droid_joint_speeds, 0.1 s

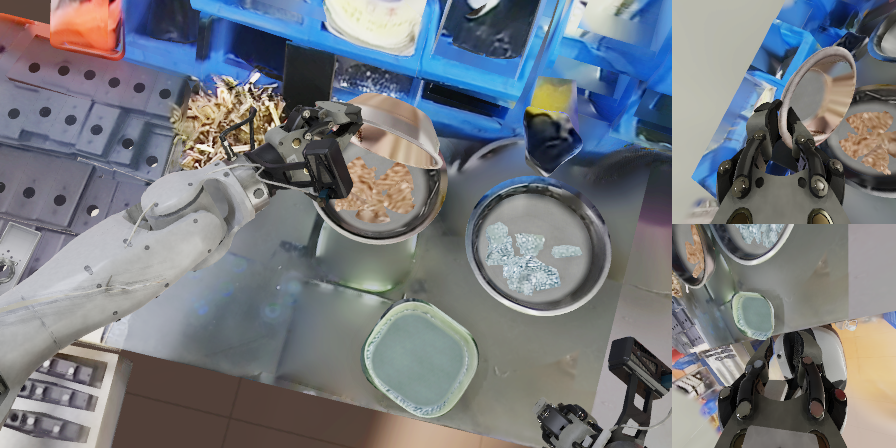R joints -101 -51 90 -141 -43 54 78, 292 -211 155, 40 24 -88, -31 -87 -38, 29. L joints 46 -53 -32 -79 90 5 12, 586 102 212, 77 -64 -7, -45 -46 -76, 6. Camera 191 26 1021, 30 7 -95, 24 -97 0

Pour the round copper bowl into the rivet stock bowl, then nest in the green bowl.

[0.00, 0.00, 0.00, 0.00, 0.00, 0.00, 0.00, 0.75, 0.06, 0.01, 0.03, 0.02, 0.11, 0.15, 0.15, 1.00]
